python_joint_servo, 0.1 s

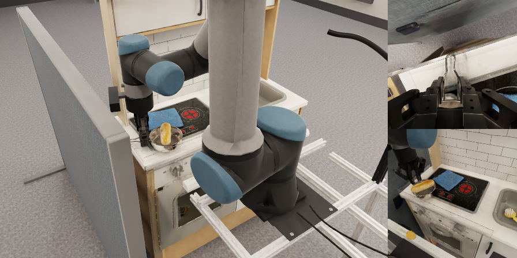R joints -173 -86 141 -144 -90 -64, 335 177 99, 0 0 -100, 95 -32 0, 21. Camera -386 464 692, 68 -44 -59, -54 -84 0
arm.servo_j([-3.020, -1.508, 2.457, -2.519, -1.566, -1.121])
arm.gripper.move(0.021)

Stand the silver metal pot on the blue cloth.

arm.servo_j([-3.037, -1.572, 2.414, -2.414, -1.572, -1.253])
arm.gripper.move(0.000)
